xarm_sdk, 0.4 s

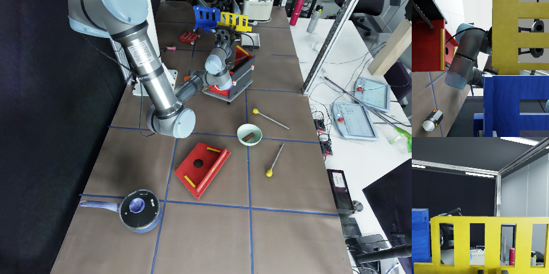R 470 16 397, 28 96 6, 96 -29 4, 22. L 343 111 369, -27 -94 -18, -9 -16 98, 9. Camera 404 -1125 1024, -3 57 -82, 100 7 1
right.set_servo_cartesian([469.6, 15.5, 396.6, 35.1, -85.6, -141.7])
right.set_gripper_position(216)
left.set_servo_cartesian([343.3, 110.8, 369.1, 100.5, -2.5, -16.7])
left.set_gripper_position(88)

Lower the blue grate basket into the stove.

right.set_servo_cartesian([462.8, 18.4, 395.8, 35.5, -85.8, -142.1])
right.set_gripper_position(0)
left.set_gripper_position(0)
